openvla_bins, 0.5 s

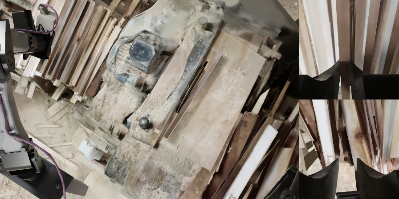R 308 220 852, 31 -14 94, 79 58 -18, 29. L -365 -172 1302, 14 -19 97, 93 35 -7, 14. Camera 1392, 0 -29 -96

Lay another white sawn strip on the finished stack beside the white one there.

128 128 128 128 128 128 88 128 135 143 128 126 128 0
